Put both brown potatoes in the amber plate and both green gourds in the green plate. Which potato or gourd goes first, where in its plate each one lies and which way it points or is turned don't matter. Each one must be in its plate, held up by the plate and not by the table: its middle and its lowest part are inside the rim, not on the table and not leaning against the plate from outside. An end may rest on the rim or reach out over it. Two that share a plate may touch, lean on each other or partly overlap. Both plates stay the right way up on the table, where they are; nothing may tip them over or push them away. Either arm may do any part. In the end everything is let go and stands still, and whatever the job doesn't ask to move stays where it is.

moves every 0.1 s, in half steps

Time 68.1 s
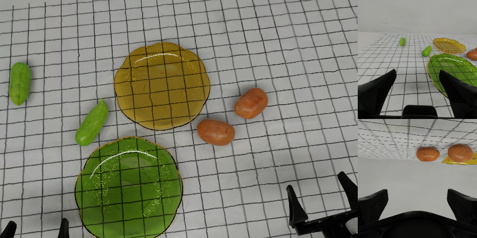C572 R568653269478523595403505477100 L430659250499537593600495503100

L499492501492500500500
L497484503482500501500
L495466515465498501492
L494454528452498502492
L489450555443498501492
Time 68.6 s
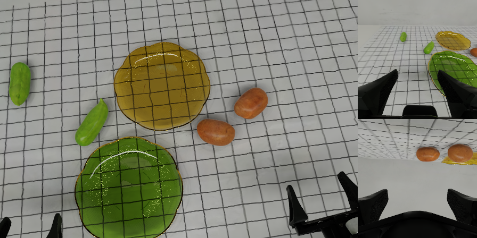C572 R568653269478523595403505477100 L429653253496556583600498506091

L485454575439496500495
L478466598442498500500
L477476613445498497500
L467488625452498499500
L464496631458498499500
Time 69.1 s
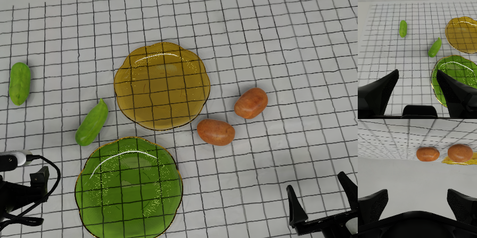C572 R568653269478523595403505477100 L424646275495583555600500508088

L457504635463498499500
L453512636469498499500
L447516633475500499500
L444522633476500501500
L439530627479500501500
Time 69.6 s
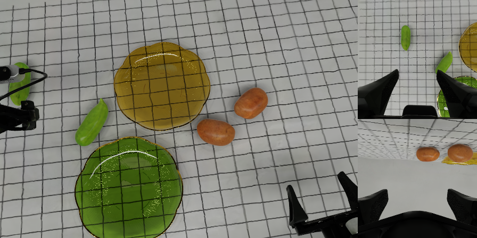C572 R568653269478523595403505477100 L413649305495592538600501510088

L438538623482498501500
L434550613483498502500
L429560606484498501500
L437572585487498501500
L447578567490498501500
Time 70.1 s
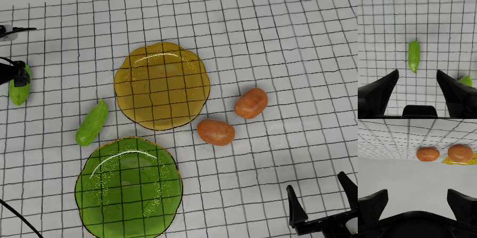C572 R568653269478523595403505477100 L399661329493596529599503512088

L466566540493500501500
L478552526
L490528512
L494510508
L497500506
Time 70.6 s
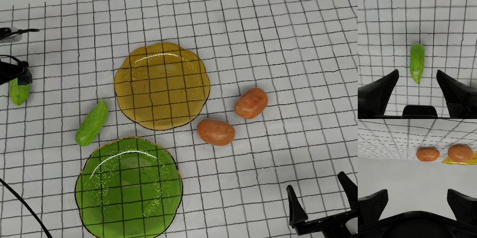C572 R568653269478523595403505477100 L396670333493596526599504512088

L498498504
hold
hold
hold
hold
hold
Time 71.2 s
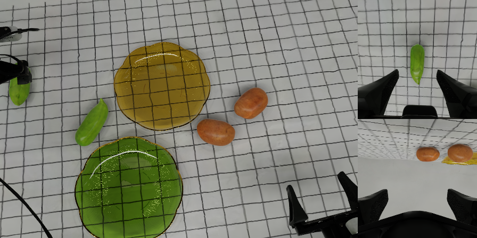C572 R568653269478523595403505477100 L396669333493596526599504511088

hold
L497520506
L494540511
L492562518
L494578520
L495570515
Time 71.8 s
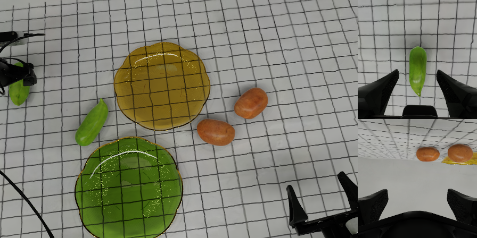C572 R568653269478523595403505477100 L395679336493596527599504511088

L497556511
L500534506499502501460
L501520501500502500460
L501510499500500500460
L504506499500500500460
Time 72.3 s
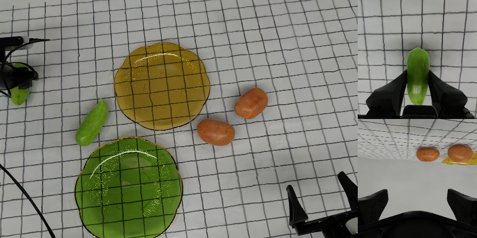C572 R568653269478523595403505477100 L394684338493596527599505511041

L504504496499500499460
L504504496499500499461
L504484496499500499461
L504464496497500500461
L513426485
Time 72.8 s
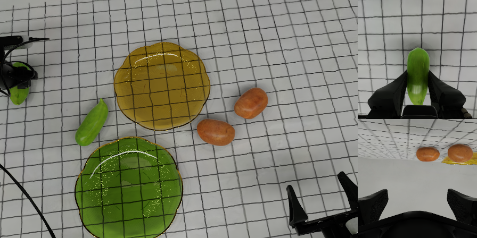C572 R568653269478523595403505477100 L394683337493596526599505510039

L523394478
L530398471
L533412471
L527446479
L519478485
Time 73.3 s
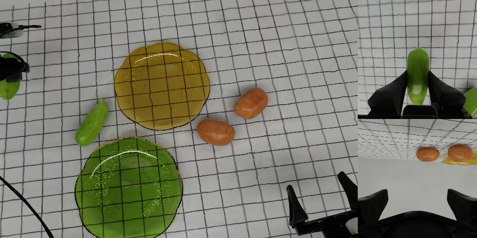C572 R568653269478523595403505477100 L397667334492596527599505510039

L512494489
L510498490
L509496492
L509496492
L509496495
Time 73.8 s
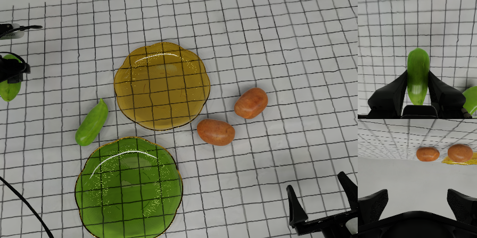C572 R568653269478523595403505477100 L398667333493596526599505511039

L506496497
L503496497
hold
hold
hold
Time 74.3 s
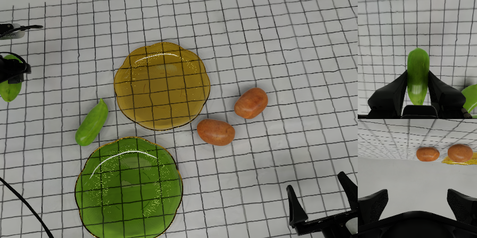C572 R568653269478523595403505477100 L399666333493596526599505511039

hold
L521500499
L541500497499500499490
L585498491499498499490
L619496486499498499490
L644496474
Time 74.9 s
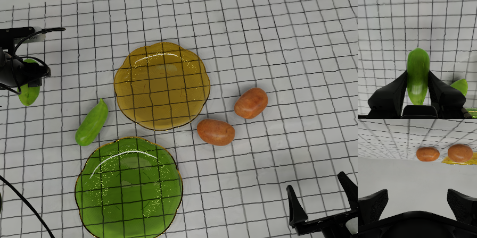C572 R568653269478523595403505477100 L414666329493597522599504511039

L654496467501498499490
L650496454
L647498446501496499490
L639498431
L635500424
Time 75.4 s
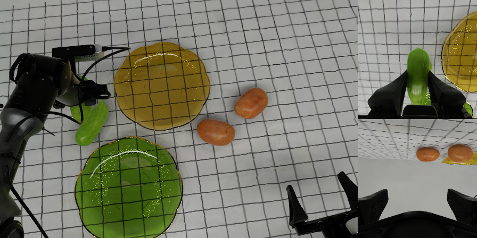C572 R568653269478523595403505477100 L446666316493598520599505512039

L627502413
L620504405
L609506394
L600508385
L588512375507500499490
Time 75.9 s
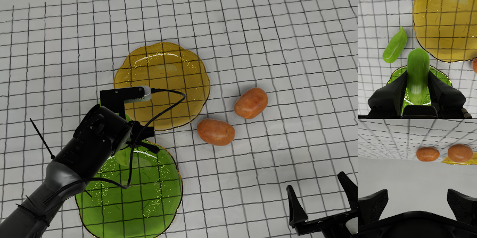C572 R568653269478523595403505477100 L470666292492597521599506512039

L580518369507500499490
L559538385507502496490
L545556405507502496490
L528570443506500497490
L516576471
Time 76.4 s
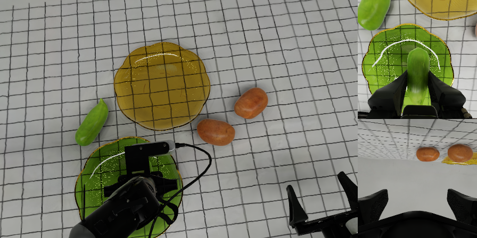C572 R568653269478523595403505477100 L479675270492597524599505511039

L512562492
L507556496
L506536500
L504522502
L504514502
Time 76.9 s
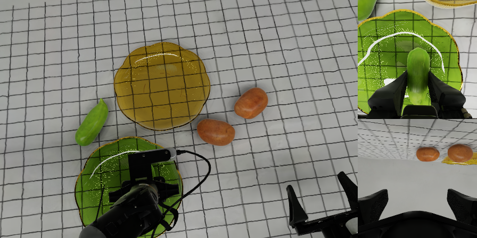C572 R568653269478523595403505477100 L480682269493596526599504512039

L503512500
L503512500
L501512501
L501510501
L500506500
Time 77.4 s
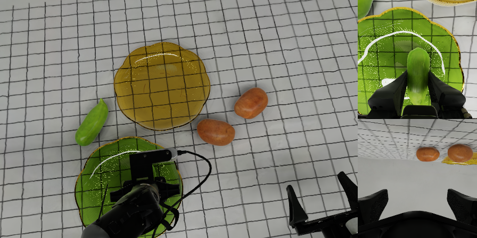C572 R568653269478523595403505477100 L481683270493596526599504511039

hold
hold
hold
L500500500499502499518
L500498500499502499518
L500478497500500500515
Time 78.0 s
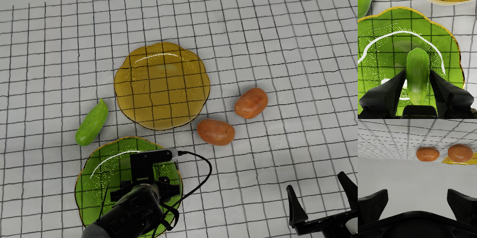C572 R568653269478523595403505477100 L481683270493596526599504510055

L504458493
L500418492500500500508
L502384490497502500508
L487392515491512503511
L474412539486520505507
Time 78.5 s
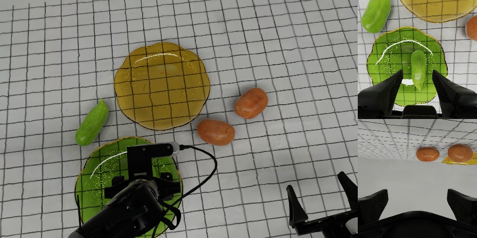C572 R568653269478523595403505477100 L480668271493597525600505506069

L449448574481530507511
L433470595479536507508
L418490603479540504500
L411496601480544500500
L401498597483544494500
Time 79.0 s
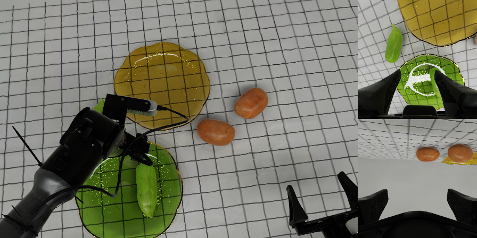C572 R568653269478523595403505477100 L464664292495599514598508481078

L397500592486546491500
L408512577490540490500
L421524565495536489500
L447530543496524490500
L470532529500518492500
